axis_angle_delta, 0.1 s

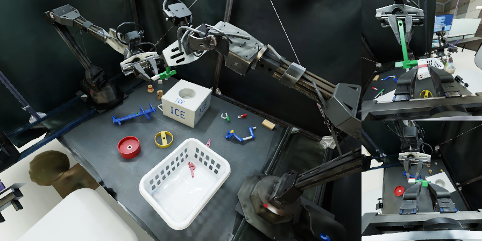R 46 -6 376, 18 79 -58, 98 -22 1, 11. L 15 56 308, -33 -94 -1, -94 33 -3, 25. Camera -345 -354 654, 54 42 -73, 62 -79 0

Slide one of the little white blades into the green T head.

right position: -0.1 0.0 0.1; rotation: 0.17 0.48 0.86 0.4; gripper: 0.0
left position: -1.1 0.3 -0.1; rotation: 0.07 -0.52 -0.85 0.6; gripper: 0.0
